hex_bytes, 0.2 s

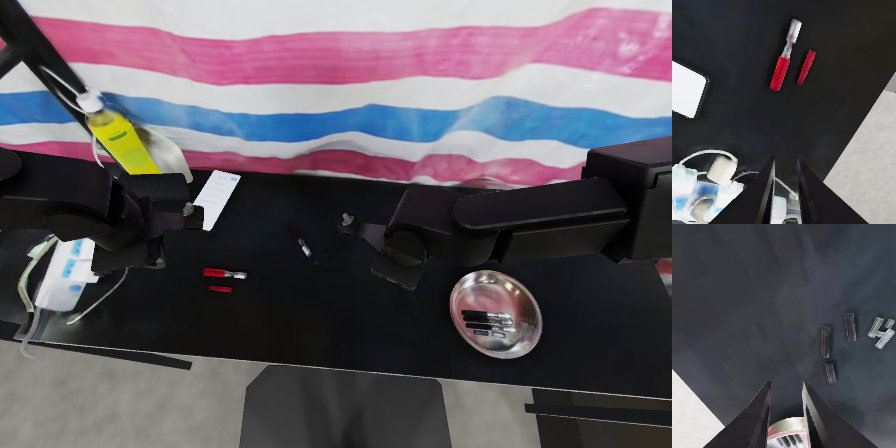R 99 479 181, 0 100 0, 45 0 89, 24. L -281 435 186, 0 100 0, 24 0 -97, 17. Base. Camera 556, 0 87 50, 100 0 0

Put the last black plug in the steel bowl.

9957C380B841821910C0A800800800800800800D408008007FD
